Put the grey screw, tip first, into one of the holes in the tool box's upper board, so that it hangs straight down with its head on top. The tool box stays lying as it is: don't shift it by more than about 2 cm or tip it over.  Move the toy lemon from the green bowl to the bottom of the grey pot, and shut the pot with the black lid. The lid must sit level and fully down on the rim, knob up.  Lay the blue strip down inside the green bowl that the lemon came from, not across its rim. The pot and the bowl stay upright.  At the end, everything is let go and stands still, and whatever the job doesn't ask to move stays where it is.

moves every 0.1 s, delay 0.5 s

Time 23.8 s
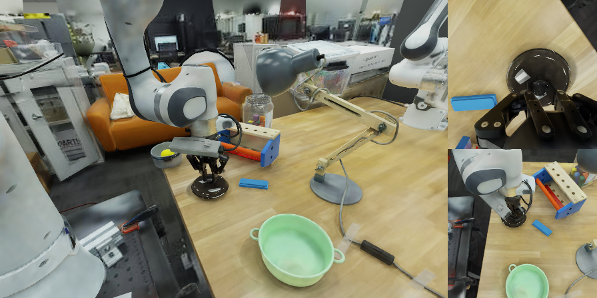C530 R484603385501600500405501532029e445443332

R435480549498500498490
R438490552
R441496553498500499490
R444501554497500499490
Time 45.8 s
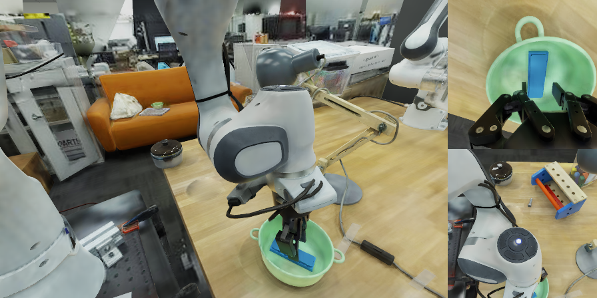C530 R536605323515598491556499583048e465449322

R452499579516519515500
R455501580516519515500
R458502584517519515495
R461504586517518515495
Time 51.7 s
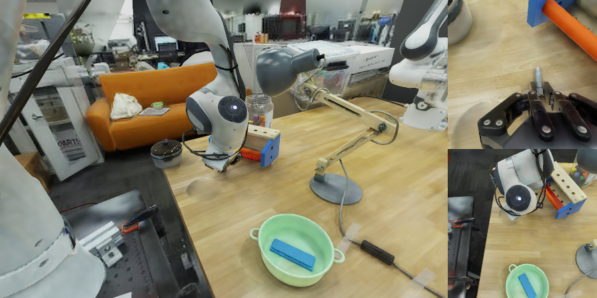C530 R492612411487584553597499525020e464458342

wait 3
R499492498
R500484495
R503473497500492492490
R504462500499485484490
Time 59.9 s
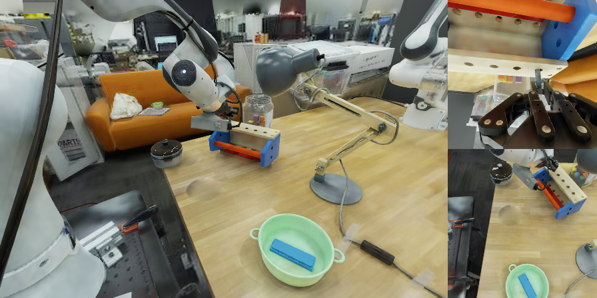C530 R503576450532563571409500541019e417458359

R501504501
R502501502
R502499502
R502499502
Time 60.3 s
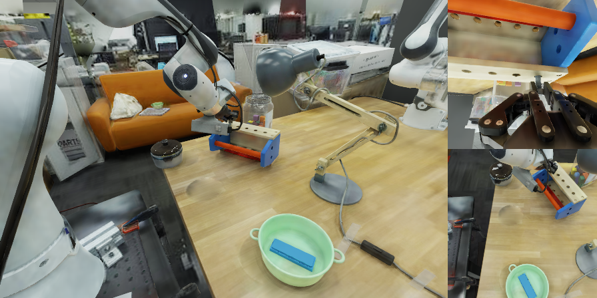C530 R502579450531563571408500540019e416460361

R501499501
hold
hold
hold
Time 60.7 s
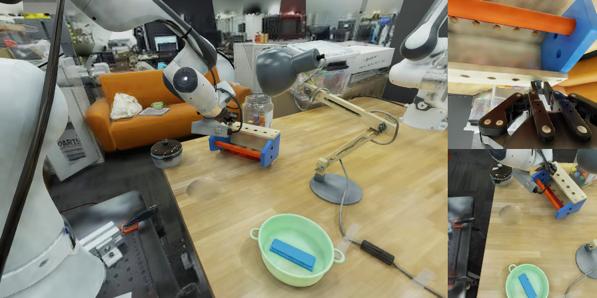C530 R502581450531564571408500540019e415462362

hold
hold
R500499500500500499521
R500499500500500499521
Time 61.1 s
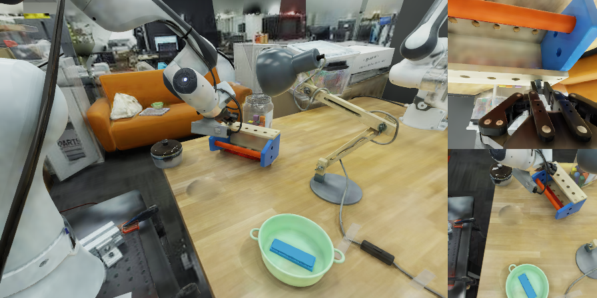C530 R502581450532563571409499542019e415462362

R500500500500500500521
R500500500499500500512
hold
hold
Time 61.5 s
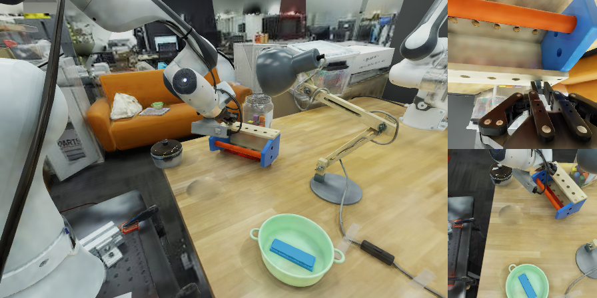C530 R502581450532563571409500541019e415462362

hold
hold
hold
hold
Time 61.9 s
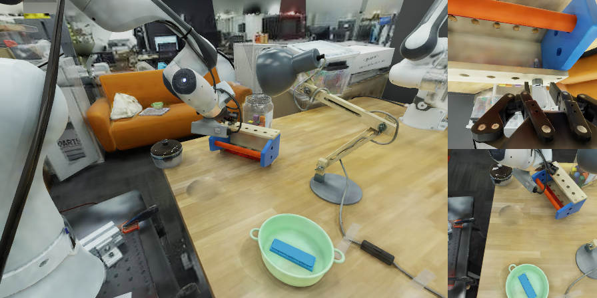C530 R502581451532562571409500541040e415462362

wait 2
R499497496
R497493494
R493483487500500501517
R489474480501500501517
R484467474501500501536
R480464469501499502527
R479469471502498502528
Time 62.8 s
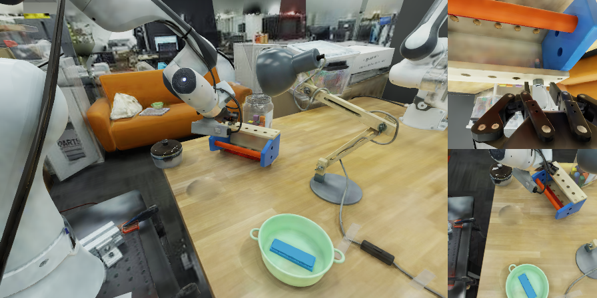C530 R503581450533563571409501541040e415462362

R480475475502498503519e500468464
R483484481502498503509e500477473
R485491486501498502500
R487496491
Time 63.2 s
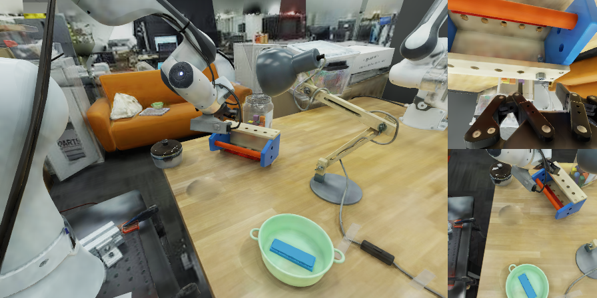C530 R503576447535563569410503543064e414459359

R489498493
R491498493
R492497494
R493497495
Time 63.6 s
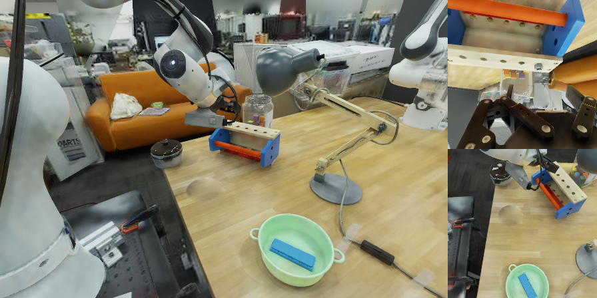C530 R501569442535563570410502543088e414452352

R495496497
R497497499
R499498500
hold
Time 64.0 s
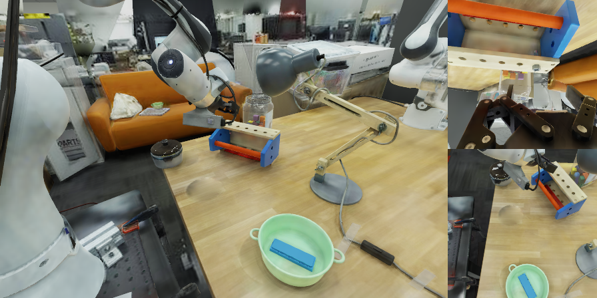C530 R499569441534563570410502543088e413451351

R500500502
R501501502
R501502502
R501502501
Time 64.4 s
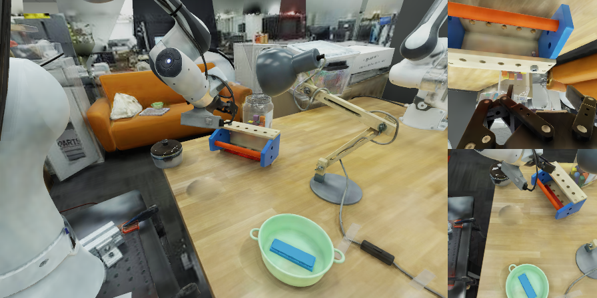C530 R498568439533563570409501542088e414449349

R502502501
R502502500
R502502500
R502502500
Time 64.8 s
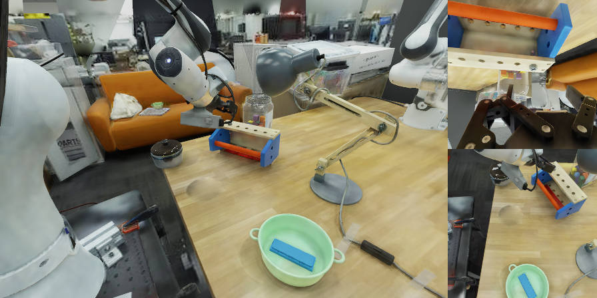C530 R497568440532563571409500541088e414449348

R502502500
R502502500
R502501501
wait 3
R501499501
R501499501
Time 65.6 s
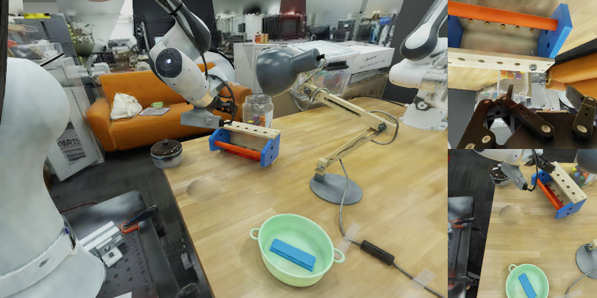C530 R497568440532563571409500541088e414449348

hold
hold
hold
hold
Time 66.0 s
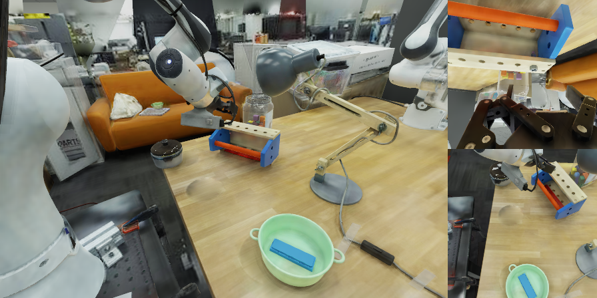C530 R497568440532563571409500541088e414449349

done
